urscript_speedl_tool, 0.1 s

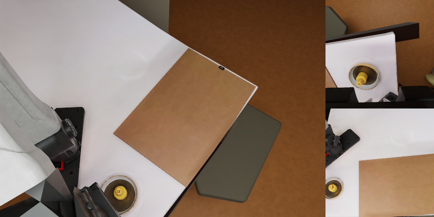R -117 461 56, 5 99 10, -76 10 -64, 20. Camera 536, 0 89 45, 100 -1 0

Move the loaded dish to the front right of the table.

speedl(in_tool([0.001, -0.001, 0.006, 0.00, 0.00, 0.00]), a=5)
rq_move(186)
